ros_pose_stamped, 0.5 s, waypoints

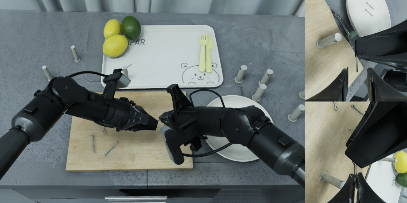R 306 -7 123, 40 60 -70, 60 41 69, 2. L 287 29 129, 5 -78 -62, -42 -58 69, 18. Camera 5 11 705, 51 2 -86, 3 -100 -1
right_pose: {position: {x: 0.3055, y: -0.0068, z: 0.1234}, orientation: {x: 0.385, y: 0.836, z: 0.385, w: 0.063}}
right_gripper: {position: 0.0021}
left_pose: {position: {x: 0.2871, y: 0.0289, z: 0.1285}, orientation: {x: 0.882, y: -0.183, z: 0.117, w: 0.418}}
left_gripper: {position: 0.0180}

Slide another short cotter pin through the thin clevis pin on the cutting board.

right_pose: {position: {x: 0.3056, y: -0.0069, z: 0.1234}, orientation: {x: 0.386, y: 0.835, z: 0.386, w: 0.063}}
right_gripper: {position: 0.0000}
left_pose: {position: {x: 0.2849, y: 0.0255, z: 0.1235}, orientation: {x: 0.882, y: -0.182, z: 0.118, w: 0.417}}
left_gripper: {position: 0.0190}
